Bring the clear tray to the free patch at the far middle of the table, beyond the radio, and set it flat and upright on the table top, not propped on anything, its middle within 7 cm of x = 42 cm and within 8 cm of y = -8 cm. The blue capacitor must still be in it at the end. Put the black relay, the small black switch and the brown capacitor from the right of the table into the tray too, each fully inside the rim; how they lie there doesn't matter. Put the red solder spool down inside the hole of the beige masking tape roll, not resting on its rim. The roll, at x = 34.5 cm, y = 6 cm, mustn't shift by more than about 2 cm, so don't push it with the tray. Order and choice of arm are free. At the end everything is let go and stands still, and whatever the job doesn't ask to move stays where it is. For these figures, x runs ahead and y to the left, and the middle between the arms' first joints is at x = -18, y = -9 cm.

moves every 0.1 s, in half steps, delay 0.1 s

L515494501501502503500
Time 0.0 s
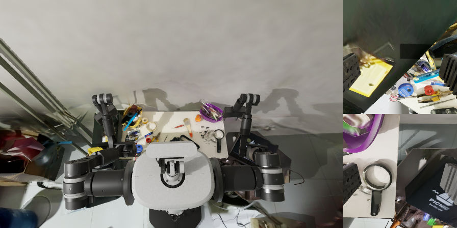C558 R601797419500600505600500505080e612780351 L387786408502600502572498569080e409775351

L536492501503504506500
L573498496508508514500
L608504491510512519500
L627520480511516522464e536536447
L636530476512516525464e521540441
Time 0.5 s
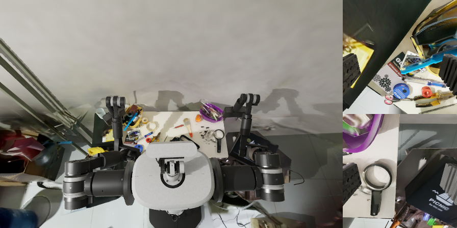C558 R601797419500600505600500505080e612780351 L402785407488599508574503567072e416778346

L623552479512518527480
L614566483517520527495
L591576488535524524500e453558411
L565576494552530522500e404564397
L540580494552532522500
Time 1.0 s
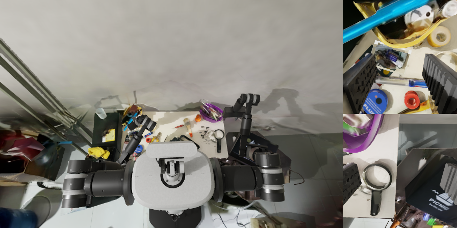C558 R601797419500600505600500505080e612780351 L430798407469587537582505557046e415789328

L532586492546528520500
L519566490528520515500
L508544489515512510500e484516430
L507522495509506505500e508510447
L507514488
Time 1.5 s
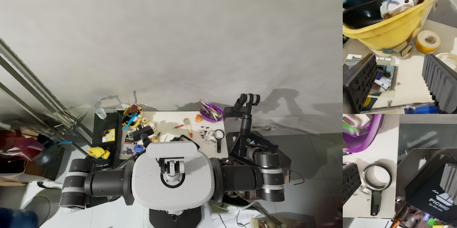C558 R601797419500600505600500505080e612780351 L433811408467564569590500543046e396797308

L508504493
L507502495
L506502497
L508502498
L506500497
L504500497
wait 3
L495512504498504499476
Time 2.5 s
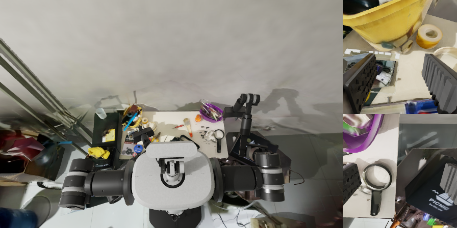C558 R601797419500600505600500505080e612780351 L434813407467565569590501543046e397798305

L490524510498508499476
L487532511500508500491e487504470
L483540511500508500500e488504464
L490538501
L493530501
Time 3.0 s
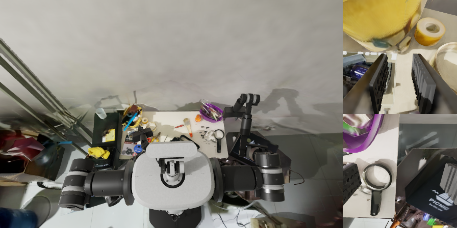C558 R601797419500600505600500505080e612780351 L433819410473565571593499536024e394798301

L497526501
L498522499e512502477
L498512499e516502479
L500508496
L501502498498500499477
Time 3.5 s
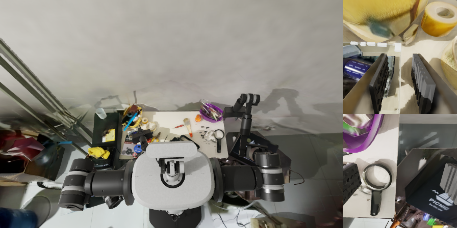C558 R601797419500600505600500505080e612780351 L432825410473566570593500536023e394799298

L500500500500500500477
L499498502500500500493
hold
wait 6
L505490496
L508480493
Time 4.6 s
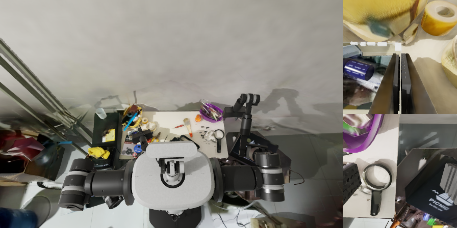C558 R601797419500600505600500505080e612780351 L432825410473566570593500536002e394799298

L516464491
L525452488
L524460493e539500492
L521472495e535500490
L512488495
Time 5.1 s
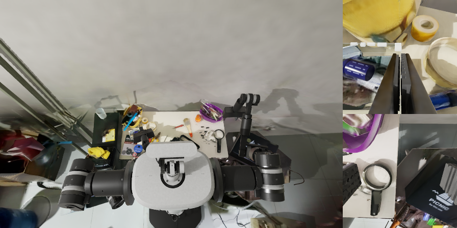C558 R601797419500600505600500505080e612780351 L436816407473566570593501536002e400799298

L504496500
hold
hold
L512498502500504500500
L528496504502506501500
L560492512502512501500
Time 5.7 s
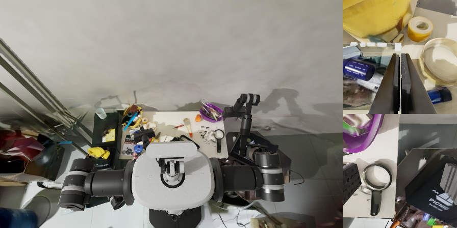C558 R601797419500600505600500505080e612780351 L438815407474566570594500535002e403799298

L586490522500518500500
L602490535503520499500
L612490545503522499500
L612494554502524501500
L610496562503524499500
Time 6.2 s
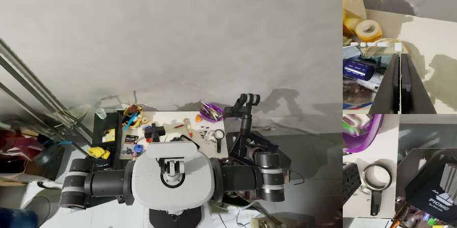C558 R601797419500600505600500505080e612780351 L462814415486565574598500518002e412796307

L605498567503524499500
L603500570504522502500
L599502570504520502500
L598504567502520501500
L569514549502516501500
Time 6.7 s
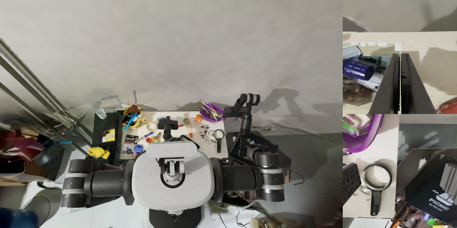C558 R601797419500600505600500505080e612780351 L490816432503564577600500496002e422790323

L545530531502510501500
L519538515
L504542505
L499530502
L497518501e490500506
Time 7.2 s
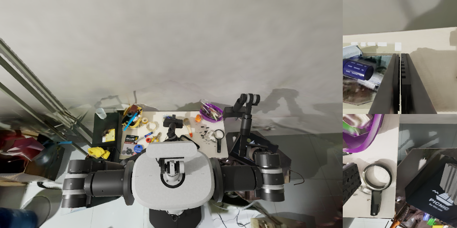C558 R601797419500600505600500505080e612780351 L499824437508564577599500489002e425786329

L498508499e490500506
hold
L500500500500500500518
L500500500500500500518
L500500500500500500508
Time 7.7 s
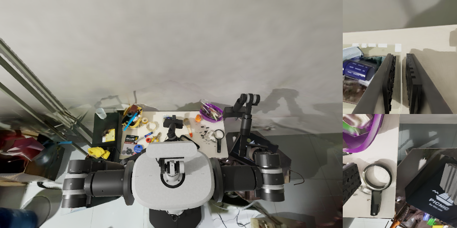C558 R601797419500600505600500505080e612780351 L499825438508563577599500490015e425786330

hold
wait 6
L500486500
L500470500
L484452487498494499500
L468440471496486498500
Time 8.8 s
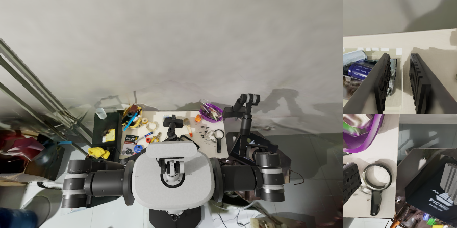C558 R601797419500600505600500505080e612780351 L498821437507564577600500491019e425786329

L443462446496470495529
L422484426491456495529
L415498415489452494513
L415500415489452494500e505516448
L410502410487452495500e501512457
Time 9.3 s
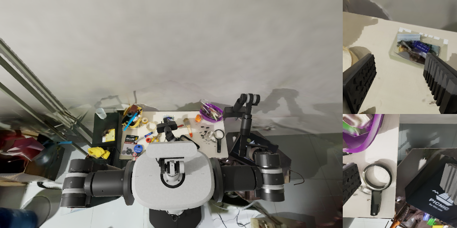C558 R601797419500600505600500505080e612780351 L478814420482569570596498526048e428790318

L410498414489454494500
L410502414491454495500
L407504412489454496500
L421510423489458496500e488508475
L436518438491462495500e481508489
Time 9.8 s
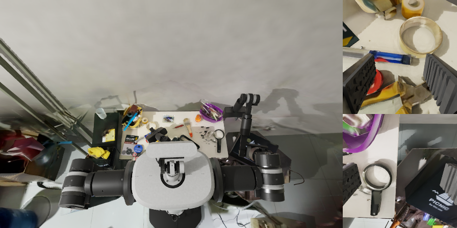C558 R601797419500600505600500505080e612780351 L454814398458576550576499565048e429793306

L463520468496480498500
L484526487
L494518494
L497506496e489502508
Le490502510
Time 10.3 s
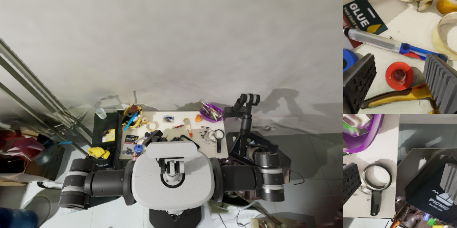C558 R601797419500600505600500505080e612780351 L447817391453578542566499575048e426794304

hold
hold
hold
L501510498500492500500
L501520498500484500500
L501526498500486500500
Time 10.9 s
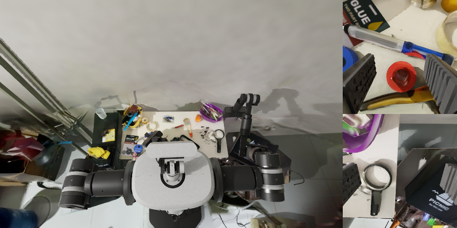C558 R601797419500600505600500505080e612780351 L446820391451578540563500577048e425794305

L501528498500490500500e492500519
L499526497e480502521
L496520503
L497512501
hold
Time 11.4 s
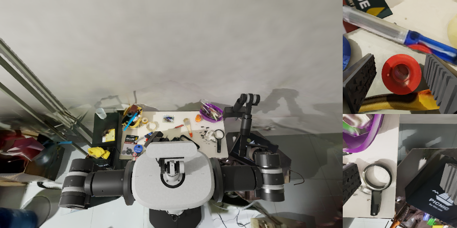C558 R601797419500600505600500505080e612780351 L447825391449578537558499582048e425794307

L500500500500500500460
L500500500500500500460
L500500500500500500464
L500500500500500500464
L500500500500500500464
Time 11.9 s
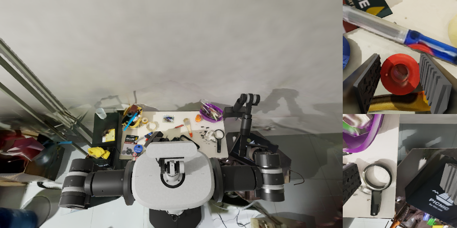C558 R601797419500600505600500505080e612780351 L447825391449578537558499582038e425794307

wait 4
L500484500500502500490
L500468500500506500490
L503450520500512500490
L507436538500516500490
L511456579503520499490e485484574
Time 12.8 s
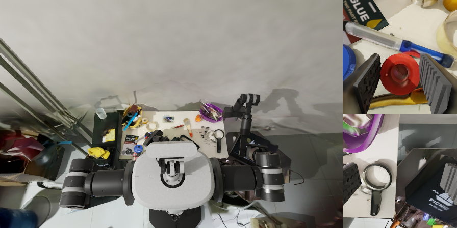C558 R601797419500600505600500505080e612780351 L447818393451578540563500577038e424793311

L515480615503522499490e480476591
L509490617502518501490
L509496610502516501490
L506506567502510501490
L500514534502504501490e480490532
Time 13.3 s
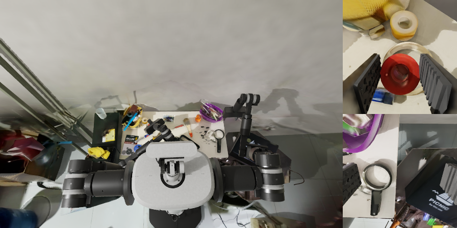C558 R601797419500600505600500505080e612780351 L451815418460578548576499565037e421788328

L500512512e482494520
L496500507
hold
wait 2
L500512500
L501526503
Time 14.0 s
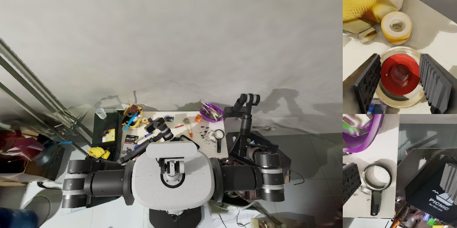C558 R601797419500600505600500505080e612780351 L451817421460578548577499564037e419787331

L500534500
L498538499
L498530499e488500505
L498520499e489500508
L497506501
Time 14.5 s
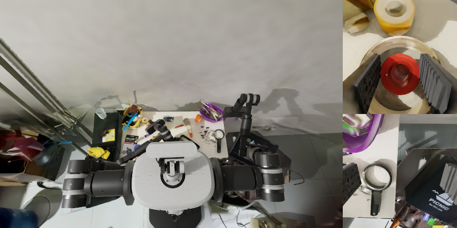C558 R601797419500600505600500505080e612780351 L451825421460578548576499564037e417788331

hold
L500500500500500500514
L500502500499500502507
hold
hold
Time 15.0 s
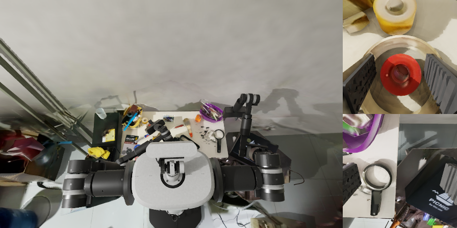C558 R601797419500600505600500505080e612780351 L451826421460578548577500564047e416788331

hold
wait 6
L500482500
L500466500
L500450484501498498500
L498440467503496499500
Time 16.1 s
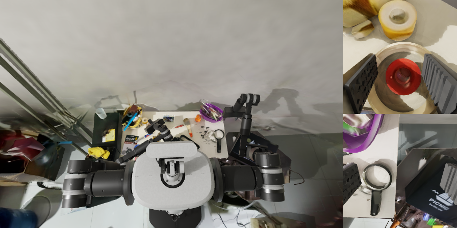C558 R601797419500600505600500505080e612780351 L450823421459577548576501565045e416787332

L494460433505490503500
L491486404506486506500
L495500422503490504500
L497504446502494501500
L497502476
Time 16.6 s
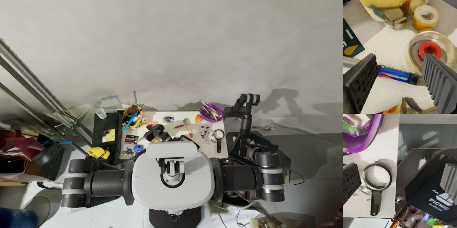C558 R601797419500600505600500505080e612780351 L449814404453574547570500571045e418791324

L499504493e508504486
Le507502492
hold
hold
hold
